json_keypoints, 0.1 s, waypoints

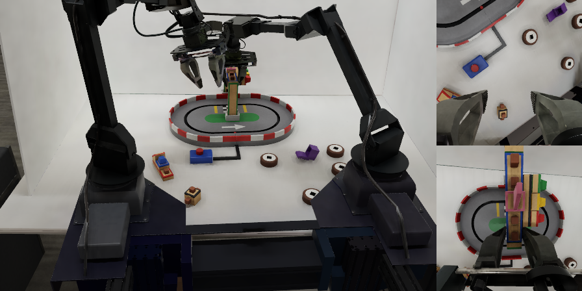R 523 -15 150, 29 -4 -96, -2 -100 3, 31. L 271 74 260, -9 -29 -95, -54 -79 29, 55. Camera -723 124 713, 84 -6 -55, -7 -100 0
{"right": {"points": [489.0, -10.8, 265.3, 523.9, 10.0, 149.5, 522.8, -41.0, 151.2]}, "left": {"points": [282.3, 108.3, 374.1, 250.8, 44.4, 270.6, 291.3, 103.4, 248.8]}}

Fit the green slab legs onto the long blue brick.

{"right": {"points": [492.3, -11.6, 254.8, 525.6, -7.0, 139.2, 525.0, -27.0, 139.9]}, "left": {"points": [281.3, 109.8, 373.1, 250.1, 45.0, 270.0, 290.7, 104.2, 247.9]}}
